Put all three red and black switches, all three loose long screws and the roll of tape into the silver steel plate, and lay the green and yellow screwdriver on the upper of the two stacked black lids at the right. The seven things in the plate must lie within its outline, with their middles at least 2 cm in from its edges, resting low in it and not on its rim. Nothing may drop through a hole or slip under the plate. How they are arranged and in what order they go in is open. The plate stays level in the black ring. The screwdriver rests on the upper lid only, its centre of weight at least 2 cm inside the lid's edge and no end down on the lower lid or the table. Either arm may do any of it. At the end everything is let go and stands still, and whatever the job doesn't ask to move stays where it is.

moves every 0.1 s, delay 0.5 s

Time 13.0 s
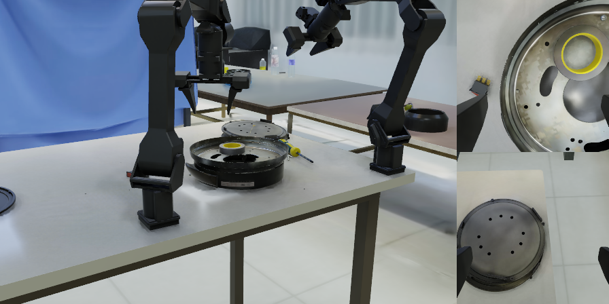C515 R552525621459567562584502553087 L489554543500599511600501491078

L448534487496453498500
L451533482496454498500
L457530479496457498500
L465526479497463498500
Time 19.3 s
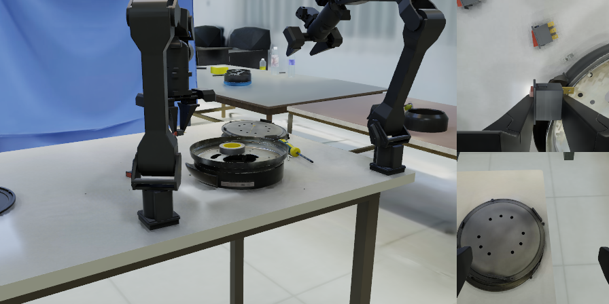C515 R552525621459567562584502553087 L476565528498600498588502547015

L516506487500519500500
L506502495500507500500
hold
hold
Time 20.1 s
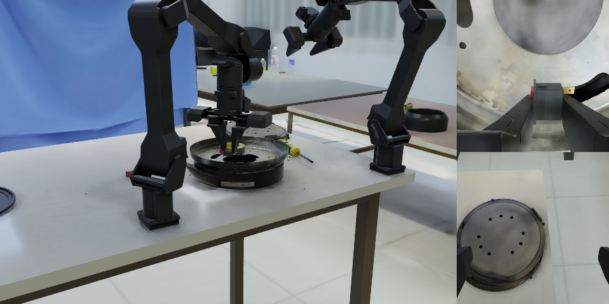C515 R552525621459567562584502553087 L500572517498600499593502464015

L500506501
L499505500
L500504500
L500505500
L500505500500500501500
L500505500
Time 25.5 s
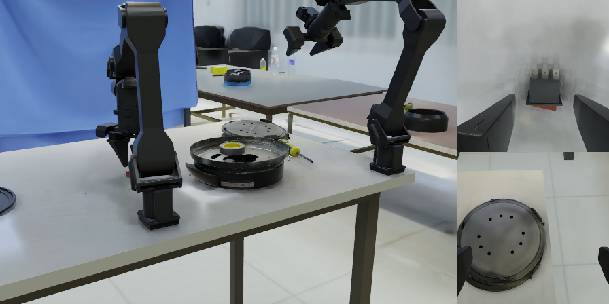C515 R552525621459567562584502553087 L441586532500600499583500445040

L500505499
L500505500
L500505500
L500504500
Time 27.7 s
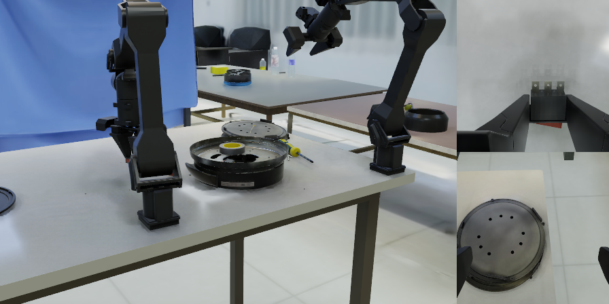C515 R552525621459567562584502553087 L442576532500600498583499444020

L524476494500511500490
L508492498500504500490
hold
hold
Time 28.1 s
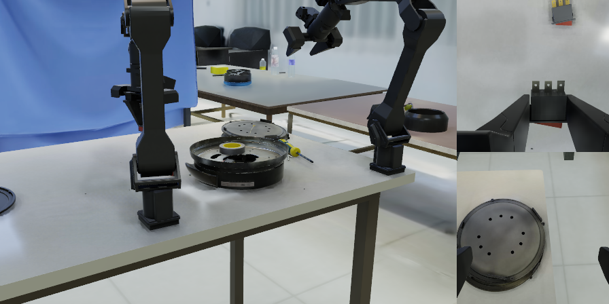C515 R552525621459567562584502553087 L454557529500600498570499429020

hold
L505503500
L516510501500504500490
L531521500500510500490
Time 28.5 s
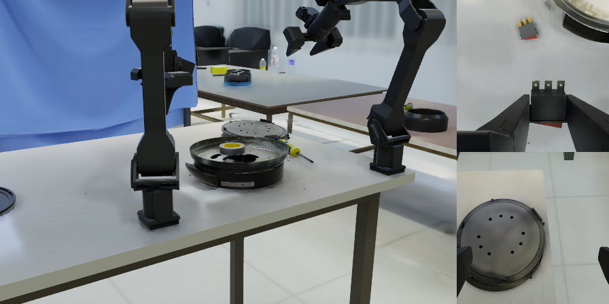C515 R552525621459567562584502553087 L461551528500600498563499422020

L543529497500514500490
L549534491501515500490
L548534485501515500490
L543531482500514500490
L533525483500511500490
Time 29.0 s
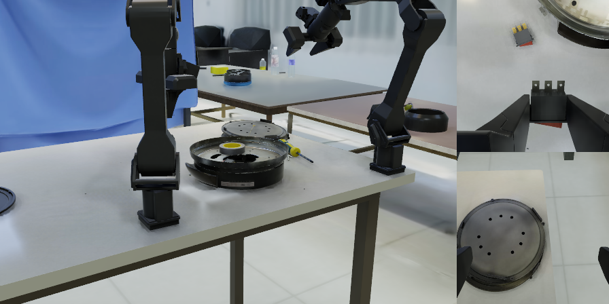C515 R552525621459567562584502553087 L467555528500600498558499418020

L520516488500507500490
L508506495501503500490
L502501499
hold
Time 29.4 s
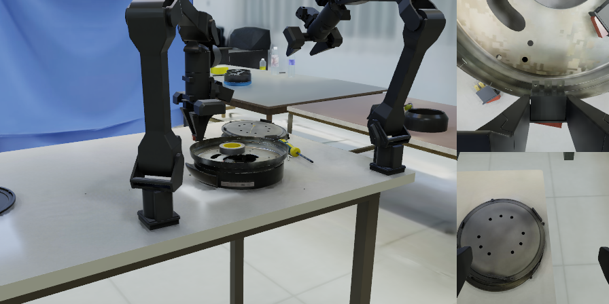C515 R552525621459567562584502553087 L486568523499600499539499408020

hold
hold
L500502500
L499505501
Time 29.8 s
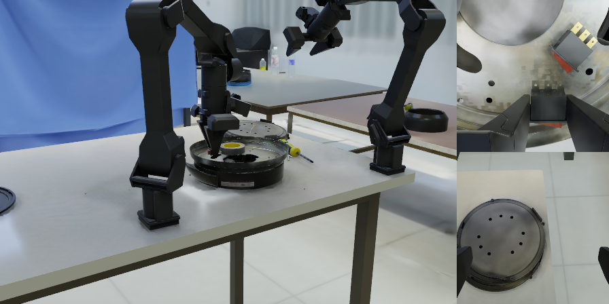C515 R552525621459567562584502553087 L491572520499600500533500406020

L499505501
L500505500
L500505500499500501490
L500505500
L500505500
L500505500
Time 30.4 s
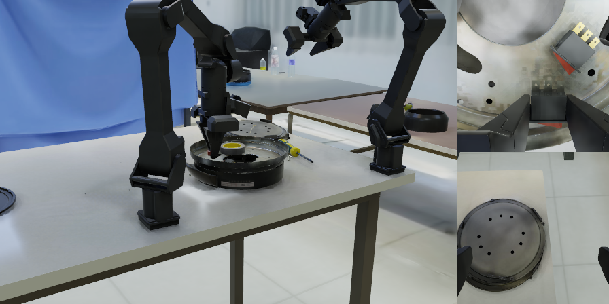C515 R552525621459567562585502553087 L491574520499600500534500406020

L500505500
L500505500
L500505500
L500505499
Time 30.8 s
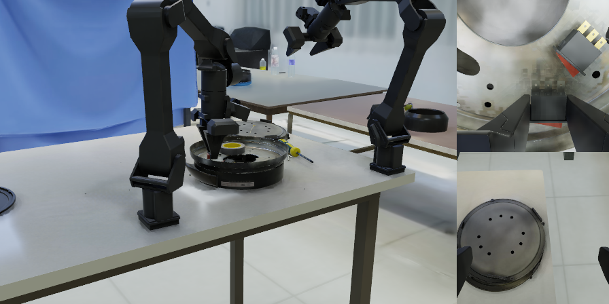C515 R552525621459567562585502553087 L491575520498600499534500406020

L500504500
hold
hold
hold
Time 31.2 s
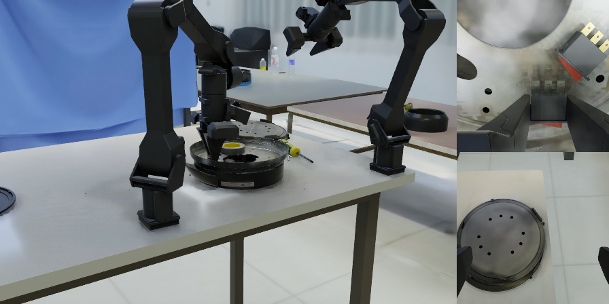C515 R552525621459567562585502553087 L491577520498600499534500406020

hold
L500500500500500500525
L500499500500500500525
L500499500500500500519
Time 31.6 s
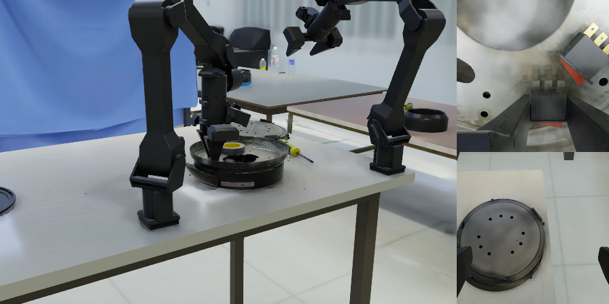C515 R552525621459567562585502553087 L491578520498600499534500406020

L500498500
L494477504500502499500
L488457508500505498500
L476452515500511496500
L469459520499516495500
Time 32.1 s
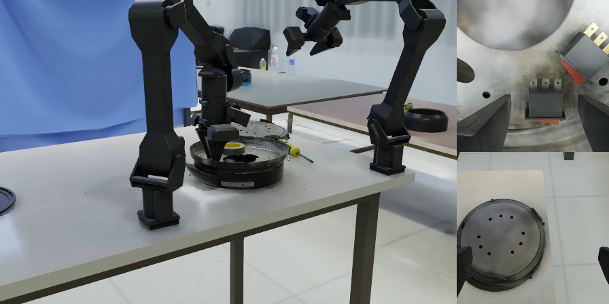C515 R552525621459567562585502553087 L491578520498600499534500406046

L466461523500517494500
L466461522499517495500
L480477513500510497500
L494493504500503499500
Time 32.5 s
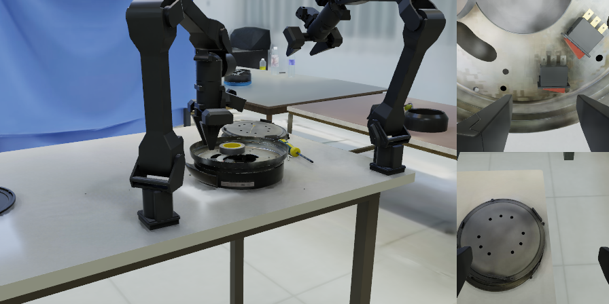C515 R552525621459567562585502553087 L486565524501600499528499404044

hold
hold
hold
hold
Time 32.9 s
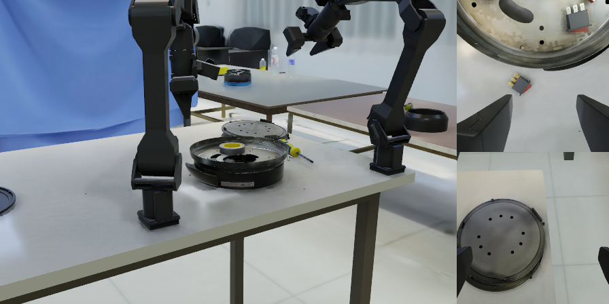C515 R552525621459567562585502553087 L473552532507600497506496400044

L499502501500502500500
L498509504499505499500
L496519507498510497500
L493528510498514496500
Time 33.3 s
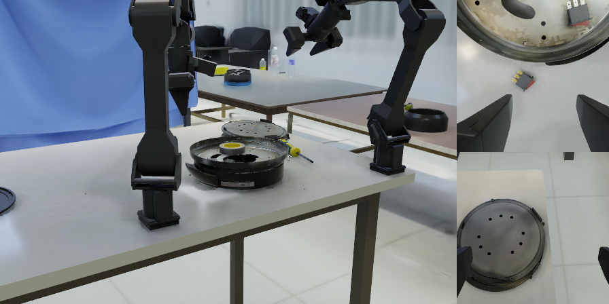C515 R552525621459567562585502553087 L473552532508600497507497400044

L491534510499518495500
L490538509499520494500
L489540507499520494500
L489540505499519493500
L490537503500517493500
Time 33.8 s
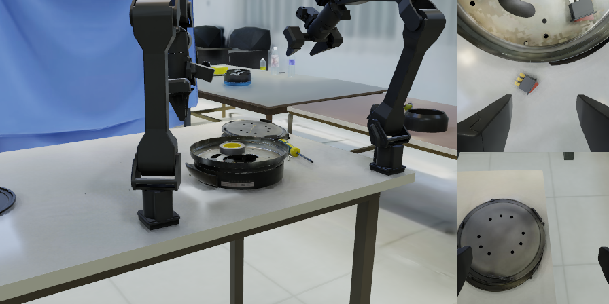C515 R552525621459567562585502553087 L472559534511599494495494400044

L492532501500515494500
L494524499501512495500
L496514499501507497500
L499506499500503499500
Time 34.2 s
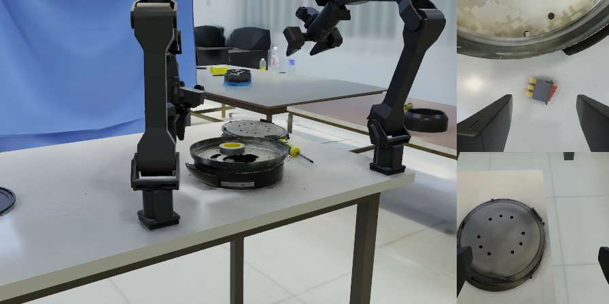C515 R552525621459567562585502553087 L467575537517598489468495406044

hold
hold
hold
hold
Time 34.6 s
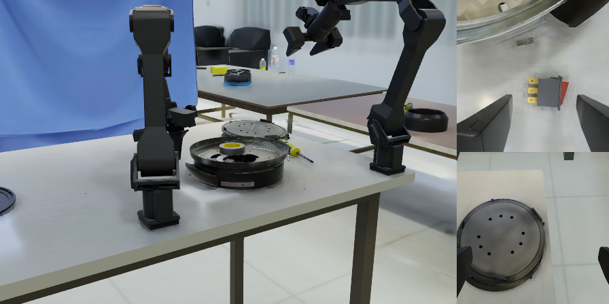C515 R552525621459567562585502553087 L464585537522597487452499412044

L499502499
L499504499500501500500
L499505498
L499504499500501500500
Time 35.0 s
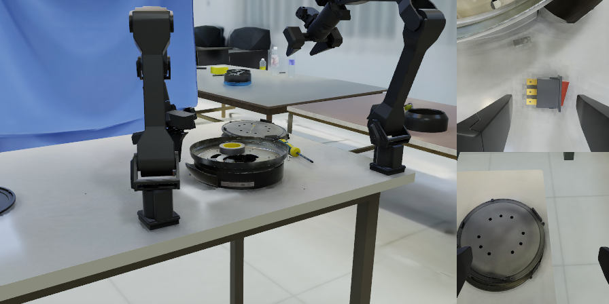C515 R552525621459567562585502553087 L465585537522596486451498413044

L499505498500502500500
L499504498
L500505498
L501505499
L501505500
L501505500
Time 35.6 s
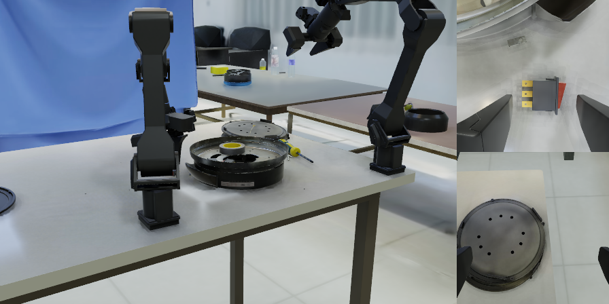C515 R552525621459567562585502553087 L464587536522596485450498413044

L501504499
L501505498
L501503499
hold
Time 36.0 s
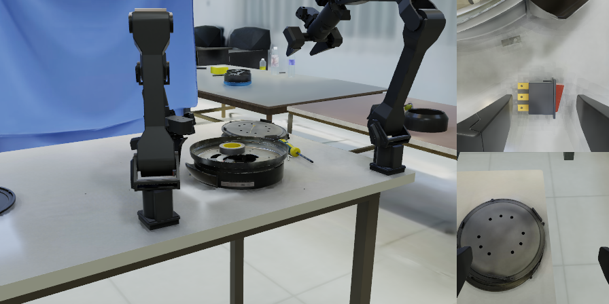C515 R552525621459567562585502553087 L464589536522596485449499414044

hold
hold
hold
L500500500500500499466
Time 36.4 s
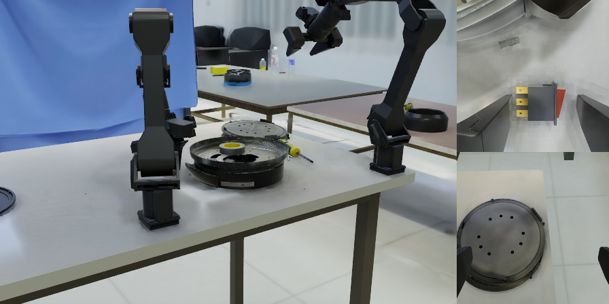C515 R552525621459567562585502553087 L464590535522597486449499414044

L500500500500500499466
L500500500500500500480
L499500500500500500495
L500500500500500500495
L500501500500500500495
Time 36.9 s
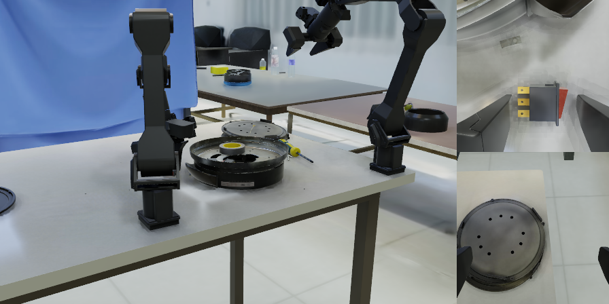C515 R552525621459567562585502553087 L465590536522596486449499414030

L495479503500500500504
L490458506
L488446508
L489447507
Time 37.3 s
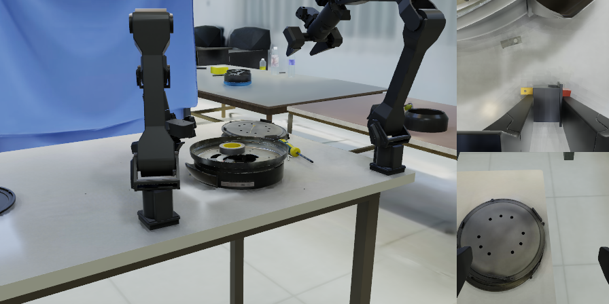C515 R552525621459567562585502553087 L465590536522596486449499414015

L500451501503504500500
L512455497505509500500
L525460491508513500500
L531463489510515500500
L521478492506509500500
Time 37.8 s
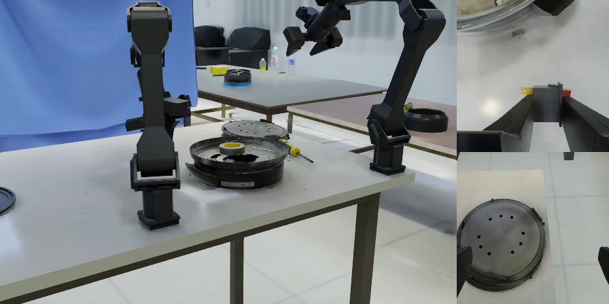C515 R552525621459567562585502553087 L460572539523596486449499414015

L507493498502503500500
hold
hold
hold
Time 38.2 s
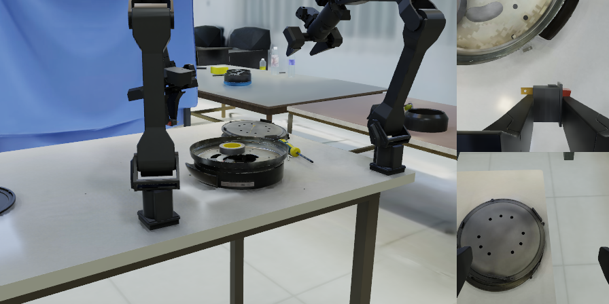C515 R552525621459567562585502553087 L468555536521597491437507423015

hold
L506506499499506501500
L520521496497520502500
L535537490494537503500
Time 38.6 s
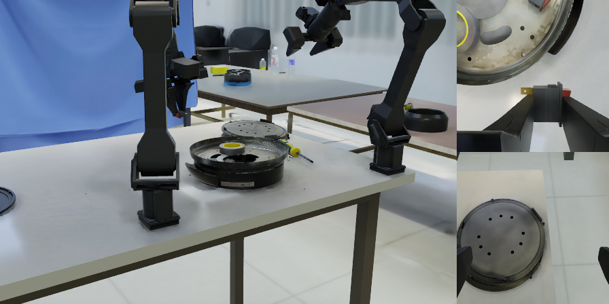C515 R552525621459567562585502553087 L470553535520598493434508425015

L542546483493546503500
L538542479493543503500
L524529484495530502500
L509512493498513501500
L501502498
hold
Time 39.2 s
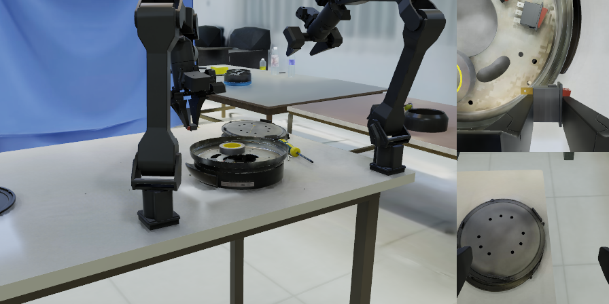C515 R552525621459567562585502553087 L482566532511597479409501459015

hold
hold
L500502501
L499504501
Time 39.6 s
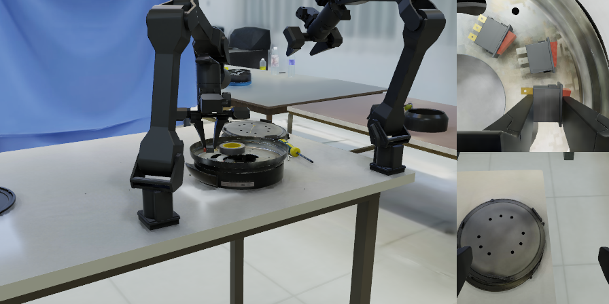C515 R552525621459567562585502553087 L488573528503596473401499484015

L499505501500499500500
L499504500
L499505500
L498504501501499500500
L499504501
L500504500
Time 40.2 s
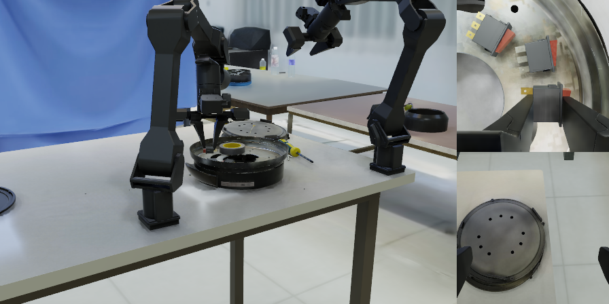C515 R552525621459567562585502553087 L488574528504596473401499484015

L500505499
L500505500
L500505500
L500505500
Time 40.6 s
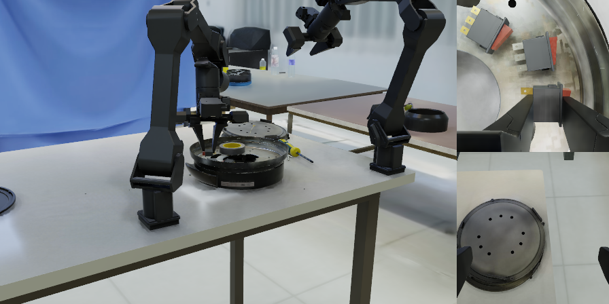C515 R552525621459567562585502553087 L488576529504596474402499483015

L499503499
hold
hold
hold
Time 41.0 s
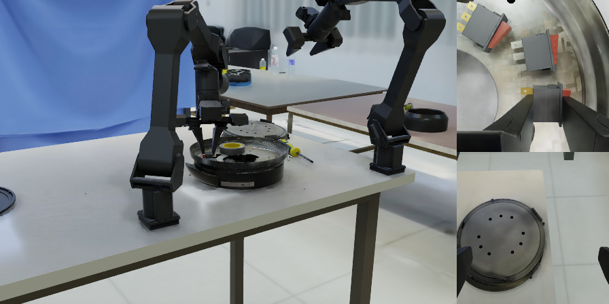C515 R552525621459567562585502553087 L488578529504597474402499482015

hold
L500499501500500500526
L500500501499500500526
L500499500499500500517
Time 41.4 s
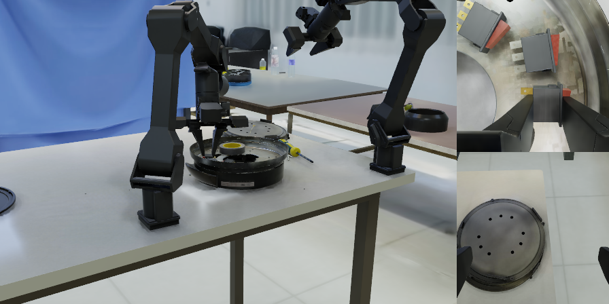C515 R552525621459567562585502553087 L488578528504596474402499482015

L500498500
L500484504
L499471508
L499479506
L500493502
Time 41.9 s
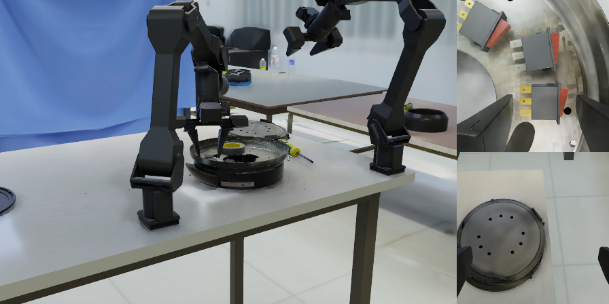C515 R552525621459567562585502553087 L488578529504596473402499482042

hold
hold
hold
hold
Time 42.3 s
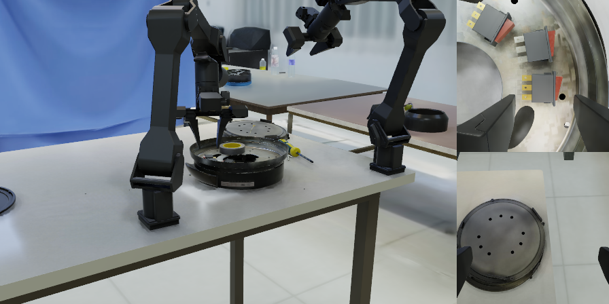C515 R552525621459567562585502553087 L487571530504596473402499482040

L499500500501499500500
L497499500501496501500
L495497500501492502500
L492495501503487502500
L489493501504483502500
L486492501504480503500
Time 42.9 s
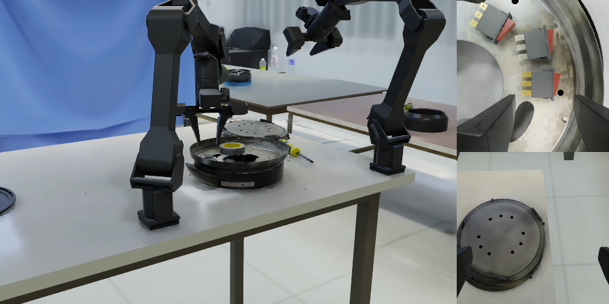C515 R552525621459567562585502553087 L487571531504596473402499482040

L483491501504476504500
L482490500505473504500
L481490499505470503500
L480489498506469503500
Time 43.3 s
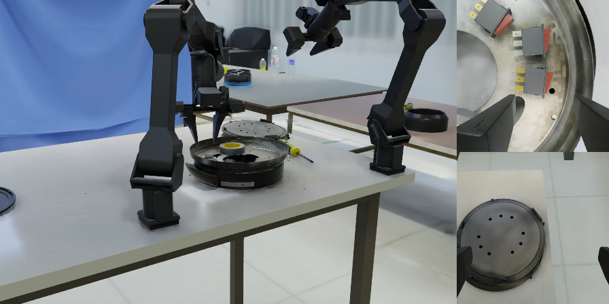C515 R552525621459567562585502553087 L484569531505597477406498467040

L478489498506467503500
L478489497506465503500
L478489496506463502500
L477489494507463502500
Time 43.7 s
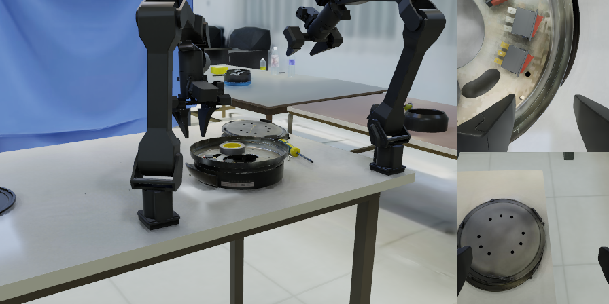C515 R552525621459567562585502553087 L477565530506599486424496435040

L477489493507463501500
L478489492507463500500
L479490492507463500500
L480491491507464500500
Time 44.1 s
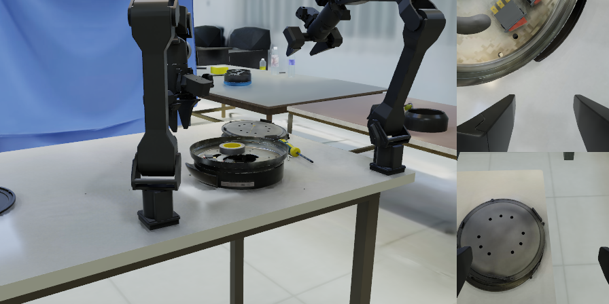C515 R552525621459567562585502553087 L469560529506600497463500407040

L481491490507465499500
L483492490507467498500
L484492490507469498500
L486493491507471498500
